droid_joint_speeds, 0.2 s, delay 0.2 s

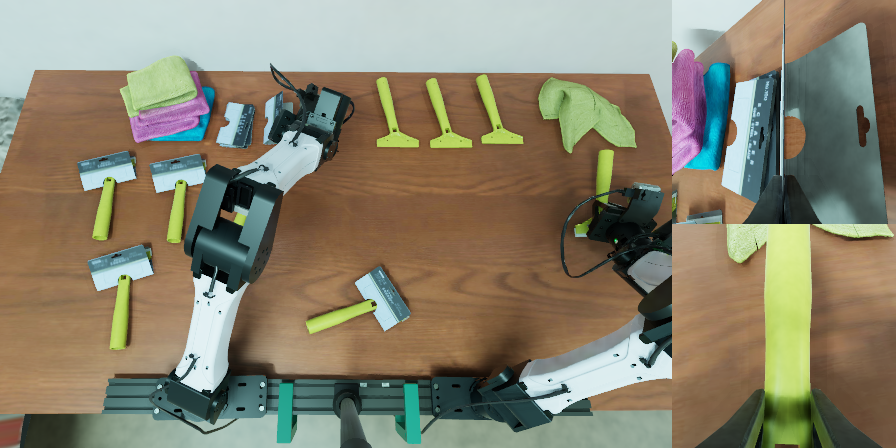R joints -49 119 54 26 -32 -23, 379 -551 45, 83 -14 -54, -18 -98 -1, 23. L joints -25 138 102 -22 -48 9, 553 155 73, 61 56 -56, -1 -70 -71, 1. Camera 64 34 794, 34 -1 -94, 0 -100 1

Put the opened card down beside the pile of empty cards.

[-0.01, 0.20, 0.01, 0.13, 0.00, -0.04, 1.00, 0.01, 0.11, 0.03, 0.10, 0.00, 0.01, 1.00]
